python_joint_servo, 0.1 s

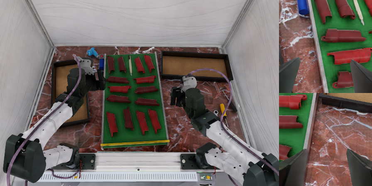R joints 29 51 28 0 17 8, 292 -194 154, 91 17 -38, 18 -98 -1, 60. L joints -16 66 41 1 -1 -10, 355 203 181, 89 -23 -40, -18 -97 15, 74. Camera -182 6 952, 51 -1 -86, 0 -100 1
right.servo_j([0.504, 0.884, 0.485, -0.004, 0.293, 0.139])
right.gripper.move(0.060)
left.servo_j([-0.286, 1.154, 0.722, 0.019, -0.024, -0.178])
left.gripper.move(0.074)

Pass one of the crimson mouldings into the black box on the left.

right.servo_j([0.904, 0.892, 0.565, -0.251, 0.660, 0.383])
right.gripper.move(0.059)
left.servo_j([-0.436, 1.399, 1.140, -0.575, -0.318, -0.453])
